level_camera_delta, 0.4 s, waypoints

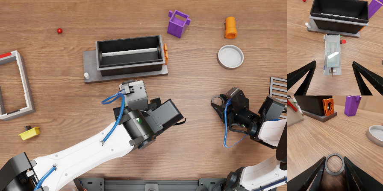R 276 884 269, -59 49 64, 73 0 68, 44. L -12 758 210, -11 81 57, 97 -3 23, 87. Camera 895, 1 95 31, 100 -1 0

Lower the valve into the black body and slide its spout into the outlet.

R500500500500500500456 L490538519498499503499
